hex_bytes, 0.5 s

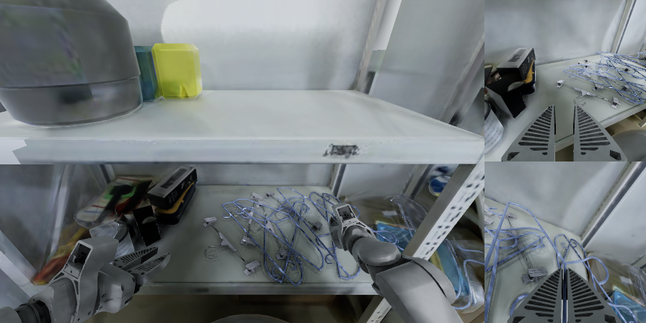R 338 537 510, 18 51 84, 92 -40 4, 6. L -213 458 315, 32 53 78, 93 0 -37, 35. Base. Camera 617, 0 50 87, 100 0 0

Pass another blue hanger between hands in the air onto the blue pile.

648C3B96335E560B1EFFF80080E8047F48027F6B49800800800
